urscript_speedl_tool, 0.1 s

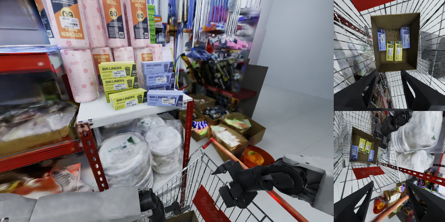R 188 441 301, -47 79 40, -40 -59 70, 78. L -21 731 307, 27 96 5, 21 -1 -98, 58. Base. Camera 223, 0 45 89, 100 0 0

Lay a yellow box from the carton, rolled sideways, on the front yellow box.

speedl(in_tool([0.030, 0.002, 0.008, -0.30, 0.02, -0.36]), a=5) # right
rq_move(33) # right
speedl(in_tool([0.054, -0.131, 0.045, 0.25, 0.15, 0.08]), a=5) # left
rq_move(86) # left
set_base([0.000, 0.000, 0.00])
